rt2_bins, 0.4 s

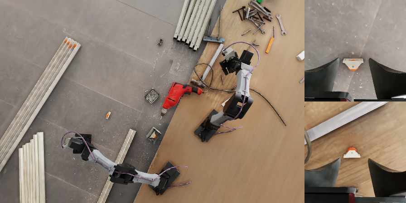R 162 -599 58, 43 -17 -88, -25 -97 7, 70. L 541 396 6, 42 28 -86, 56 -83 0, 73. Camera 340 -57 1449, 3 -3 -100, -75 -66 0

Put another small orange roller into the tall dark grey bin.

0 128 128 128 128 128 128 48 127 128 124 128 130 128 42
